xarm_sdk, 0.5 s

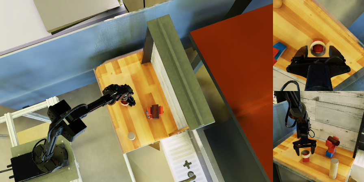R 310 136 52, -1 0 -100, -65 76 1, 55. Camera 308 -54 1069, 6 20 -98, 95 -31 -1
arm.set_servo_cartesian([310.0, 136.0, 51.6, 179.6, -0.6, -139.3])
arm.set_gripper_position(834)

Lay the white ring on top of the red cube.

arm.set_servo_cartesian([293.3, 177.5, 130.5, 179.7, 0.3, -139.4])
arm.set_gripper_position(845)
